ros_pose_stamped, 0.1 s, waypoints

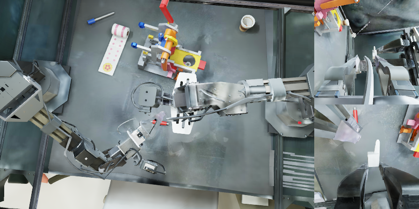R -67 -42 229, 8 3 -100, 100 -4 8, 17. L -93 16 204, 68 -73 -2, -8 -10 99, 28. Camera -196 22 919, 19 1 -98, 9 -100 1
right_pose: {position: {x: -0.0673, y: -0.0419, z: 0.2292}, orientation: {x: 0.719, y: 0.694, z: 0.039, w: 0.017}}
right_gripper: {position: 0.0172}
left_pose: {position: {x: -0.0928, y: 0.0161, z: 0.2039}, orientation: {x: 0.679, y: 0.219, z: 0.298, w: 0.634}}
left_gripper: {position: 0.0283}

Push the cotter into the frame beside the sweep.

right_pose: {position: {x: -0.0673, y: -0.0439, z: 0.2283}, orientation: {x: 0.721, y: 0.691, z: 0.047, w: 0.011}}
right_gripper: {position: 0.0000}
left_pose: {position: {x: -0.0927, y: 0.0128, z: 0.2147}, orientation: {x: 0.667, y: 0.226, z: 0.290, w: 0.648}}
left_gripper: {position: 0.0274}
